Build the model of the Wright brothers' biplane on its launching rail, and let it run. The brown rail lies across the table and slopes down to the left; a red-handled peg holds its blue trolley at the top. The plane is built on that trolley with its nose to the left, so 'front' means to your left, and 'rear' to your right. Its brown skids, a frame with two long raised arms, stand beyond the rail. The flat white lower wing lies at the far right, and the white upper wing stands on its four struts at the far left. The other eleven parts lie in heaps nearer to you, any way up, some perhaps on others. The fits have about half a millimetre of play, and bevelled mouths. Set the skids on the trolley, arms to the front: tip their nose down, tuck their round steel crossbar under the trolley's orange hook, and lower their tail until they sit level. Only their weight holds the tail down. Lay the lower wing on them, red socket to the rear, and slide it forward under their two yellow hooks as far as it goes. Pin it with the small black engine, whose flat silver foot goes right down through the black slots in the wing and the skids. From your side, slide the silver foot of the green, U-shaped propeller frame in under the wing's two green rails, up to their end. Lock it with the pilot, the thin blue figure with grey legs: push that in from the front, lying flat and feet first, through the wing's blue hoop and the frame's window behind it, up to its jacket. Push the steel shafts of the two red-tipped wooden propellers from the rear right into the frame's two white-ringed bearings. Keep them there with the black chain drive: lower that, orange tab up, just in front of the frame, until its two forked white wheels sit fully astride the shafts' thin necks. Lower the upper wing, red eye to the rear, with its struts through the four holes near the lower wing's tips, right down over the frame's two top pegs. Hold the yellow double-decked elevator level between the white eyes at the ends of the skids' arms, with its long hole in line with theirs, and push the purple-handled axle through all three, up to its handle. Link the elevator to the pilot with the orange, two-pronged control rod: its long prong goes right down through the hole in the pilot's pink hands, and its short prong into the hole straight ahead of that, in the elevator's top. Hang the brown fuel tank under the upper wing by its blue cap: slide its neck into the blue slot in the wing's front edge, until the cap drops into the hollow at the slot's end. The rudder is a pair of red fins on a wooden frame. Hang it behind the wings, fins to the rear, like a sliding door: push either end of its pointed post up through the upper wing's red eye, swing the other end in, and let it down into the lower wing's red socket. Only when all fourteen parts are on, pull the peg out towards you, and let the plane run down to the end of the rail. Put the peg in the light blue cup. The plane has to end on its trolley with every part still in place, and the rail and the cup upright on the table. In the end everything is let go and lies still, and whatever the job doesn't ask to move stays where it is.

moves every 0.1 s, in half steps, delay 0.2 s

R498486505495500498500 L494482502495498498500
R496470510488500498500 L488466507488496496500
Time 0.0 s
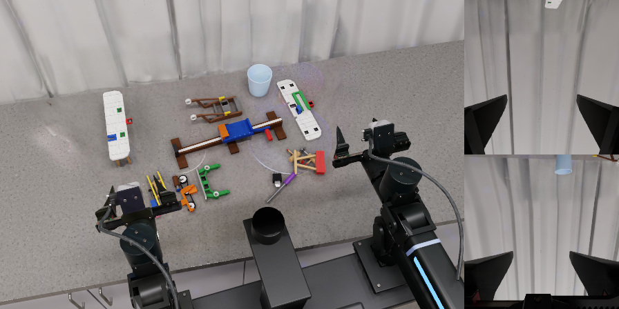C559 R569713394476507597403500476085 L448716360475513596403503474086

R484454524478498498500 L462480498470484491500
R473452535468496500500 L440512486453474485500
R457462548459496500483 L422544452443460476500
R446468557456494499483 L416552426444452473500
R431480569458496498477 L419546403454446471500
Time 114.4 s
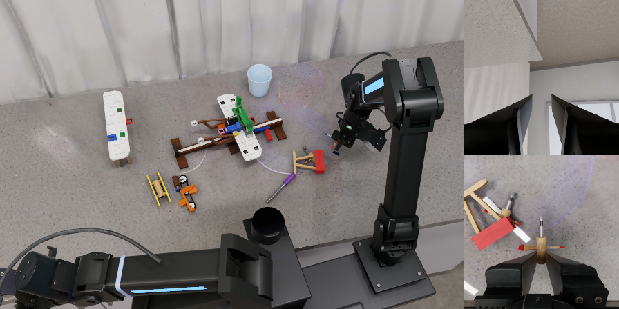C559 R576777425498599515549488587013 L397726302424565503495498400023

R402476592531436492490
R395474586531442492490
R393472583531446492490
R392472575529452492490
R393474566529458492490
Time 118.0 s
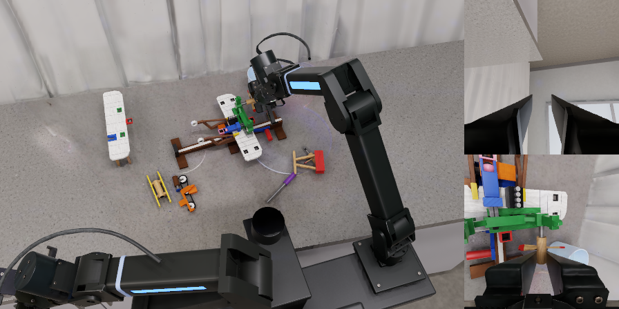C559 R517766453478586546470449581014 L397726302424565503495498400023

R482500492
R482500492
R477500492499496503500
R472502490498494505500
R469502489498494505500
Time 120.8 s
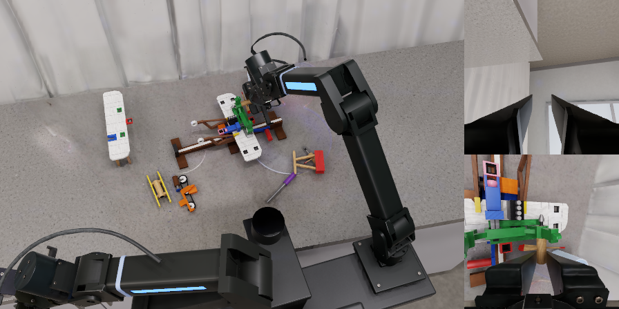C559 R513767452475587543468451581014 L397726302424565503495498400023

R506504498
R503500501
R500494506502500499500
R501492508
R502494504
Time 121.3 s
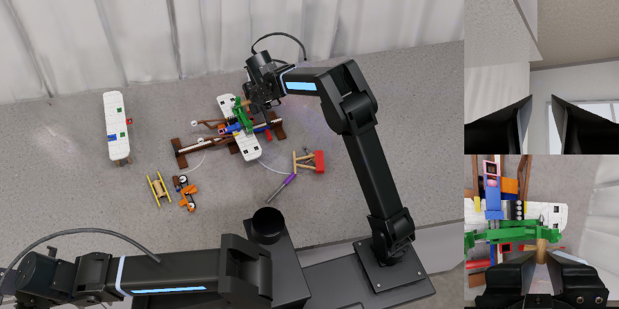C559 R513767452474587543467451581014 L397726302424565503495498400023

R502496499
R505498496500500500500
R506498493
R503494497
R501490502500500500500
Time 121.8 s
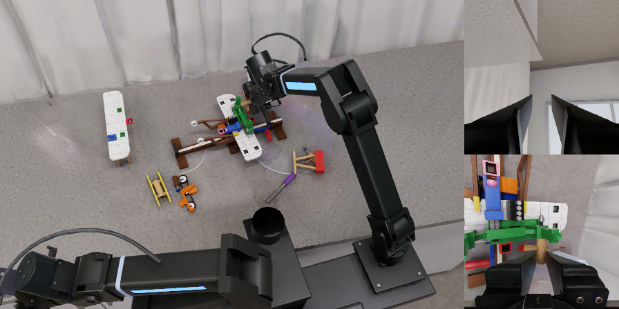C559 R513767452474586543467450580014 L397726302424565503495498400023

R502488504
R501492502
R503498501
R504502498501500497500
R504504498
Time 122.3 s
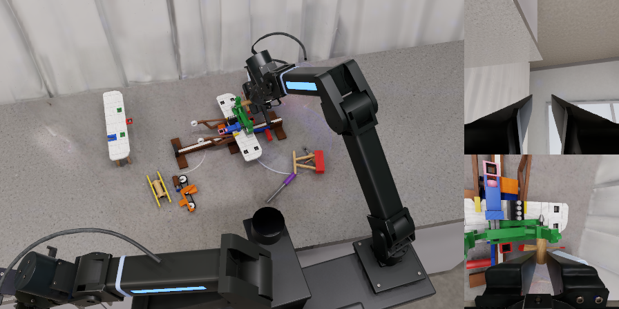C559 R513767452474587543467451581014 L397726302424565503495498400023

R501502497
R497498497
R494496496
R490496497
R487496495
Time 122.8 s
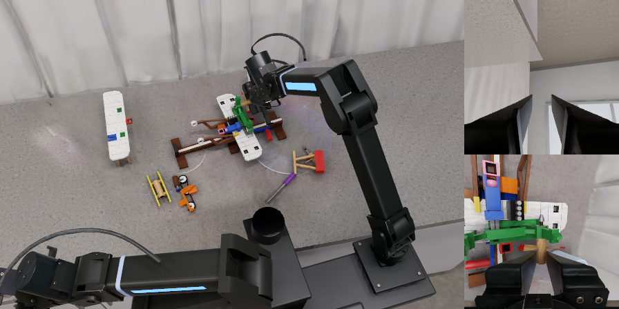C559 R513767452475587543467450580014 L397726302424565503495498400023

R484496493
R481496491500496504500
R478496489500496504500
R477496490498496505500
R478496489498494505500
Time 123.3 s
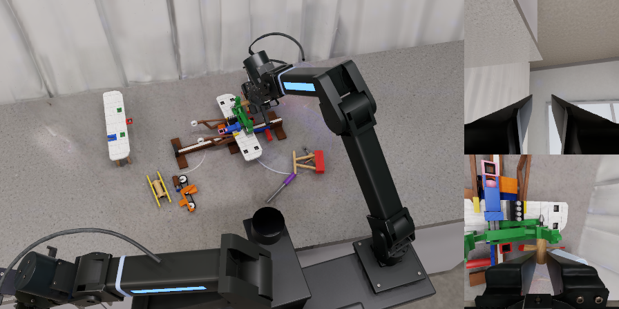C559 R513767452477587544467451581014 L397726302424565503495498400023

R482496492500494504500
R487498495500496504500
R490498497
R495498498499498503500
R495498498
R495498498
R495498498
R493498499
R495498498
R495498498
R495498498
R495498498
R495498498
R495498498
R495498498
R495498498
R496498500
R496498500
R495498498
R496498500
